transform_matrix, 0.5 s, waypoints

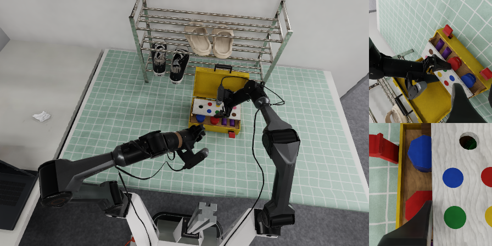R 461 -75 87, 7 54 -84, 100 -3 7, 84. L 215 11 255, 53 -54 -66, -28 62 -73, 32. Camera -117 40 910, 50 3 -87, 11 -99 3
right matrix: -0.008 0.997 0.074 0.461 0.838 -0.034 0.545 -0.075 0.546 0.067 -0.835 0.087; gripper: 0.084
left matrix: -0.803 -0.277 0.528 0.215 -0.569 0.621 -0.539 0.011 -0.178 -0.733 -0.656 0.255; gripper: 0.032

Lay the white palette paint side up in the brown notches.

right matrix: -0.008 0.998 0.070 0.460 0.838 -0.031 0.545 -0.075 0.546 0.063 -0.836 0.085; gripper: 0.042
left matrix: -0.803 -0.276 0.528 0.215 -0.568 0.621 -0.539 0.011 -0.179 -0.733 -0.656 0.255
